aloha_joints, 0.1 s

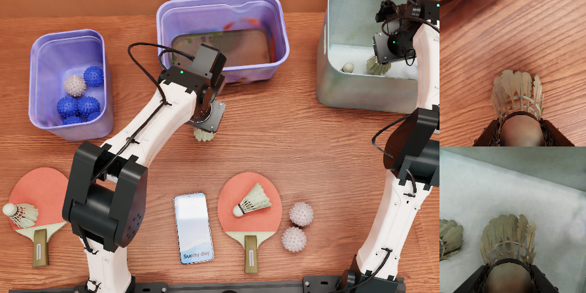R joints -13 140 135 -66 1 -22, 533 -383 120, 33 -10 -94, 11 -98 15, 25. L joints -26 116 89 -52 -1 -3, 391 61 83, 20 -8 -98, -39 -92 0, 26. Camera 20 34 893, 35 -1 -94, -3 -100 0
[-0.450, 2.021, 1.561, -0.899, -0.017, -0.044, 0.28, -0.220, 2.442, 2.360, -1.155, 0.023, -0.389, 0.26]

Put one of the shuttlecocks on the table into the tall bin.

[-0.464, 2.037, 1.553, -0.875, -0.010, -0.016, 0.23, -0.239, 2.460, 2.299, -1.115, 0.009, -0.404, 0.21]
